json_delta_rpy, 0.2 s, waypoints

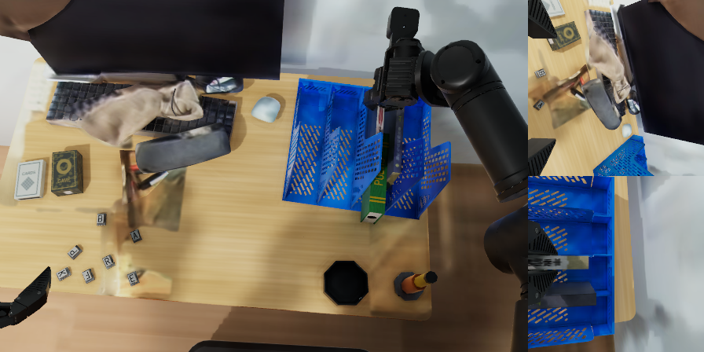R 646 -156 180, 28 -3 -96, -8 -100 0, 17. L 266 459 302, 76 -28 -59, -34 -94 0, 108. Camera 148 61 1071, 34 2 -94, 6 -100 0

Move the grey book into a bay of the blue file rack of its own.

{"right": {"position": {"x": -4.0, "y": -0.3, "z": 52.0}, "rotation": {"roll": 1.1, "pitch": -1.0, "yaw": 0.0}, "grip": 0.00}}
